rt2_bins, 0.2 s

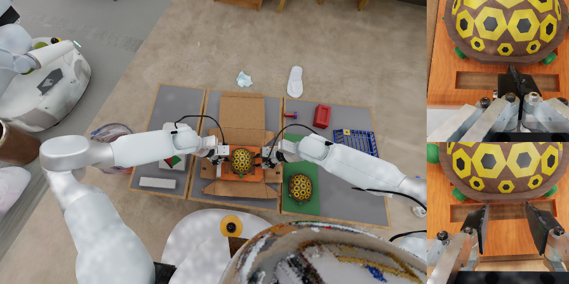R 405 -78 268, -2 57 -82, 100 2 -1, 37. L 391 41 271, 5 -58 -81, -100 -9 1, 0. Camera 129 67 1183, 36 6 -93, 14 -99 -1

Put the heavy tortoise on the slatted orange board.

0 131 122 125 124 128 127 159 130 134 124 131 129 129 255
